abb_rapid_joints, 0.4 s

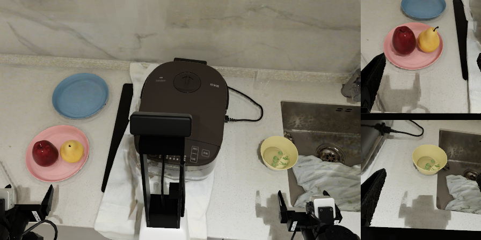R joints 0 2 -2 2 1 -2, 140 -330 224, 94 2 -35, 4 -100 3, 101. L joints 1 0 0 1 1 -2, 137 339 214, 94 3 -33, 4 -100 2, 101. Camera -104 -43 978, 51 2 -86, 4 -100 0
T_ROB_R: MoveAbsJ [-0.1,1.7,-1.7,1.6,1.4,-2.0], vmax, fine, tool0;
T_ROB_R: g_MoveTo 101.0;
T_ROB_L: MoveAbsJ [1.3,-0.1,-0.1,1.1,1.4,-1.5], vmax, fine, tool0;
T_ROB_L: g_MoveTo 101.0;

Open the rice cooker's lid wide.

T_ROB_R: MoveAbsJ [5.9,16.5,-11.9,2.8,2.2,-4.6], vmax, fine, tool0;
T_ROB_R: g_MoveTo 68.9;
